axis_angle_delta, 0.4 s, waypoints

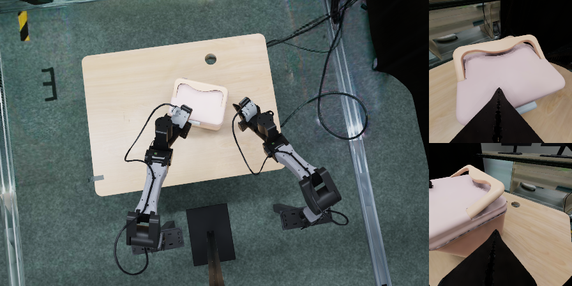R 473 -78 124, 76 53 -39, 56 -83 -3, 0. L 469 112 164, 66 -53 -53, -63 -78 0, 0. Camera 187 86 1456, 12 -5 -99, -16 -99 3

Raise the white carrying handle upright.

right position: 1.5 0.1 2.7; rotation: 0.40 -0.92 0.03 8.0
left position: -0.4 0.2 -1.3; rotation: 0.49 0.87 0.00 1.5
